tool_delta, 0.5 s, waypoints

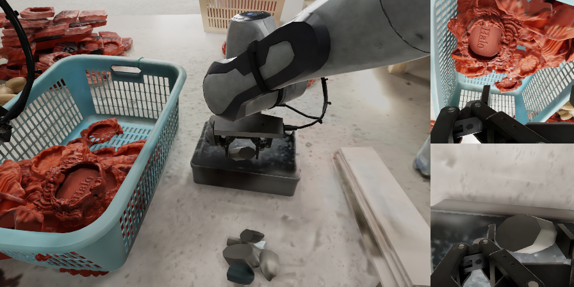R 67 519 543, 2 100 2, -100 2 9, 69. L -348 282 330, -3 88 47, -100 0 -7, 88. Camera 672, 0 66 75, 100 0 0

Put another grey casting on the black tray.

R404512516498503548460
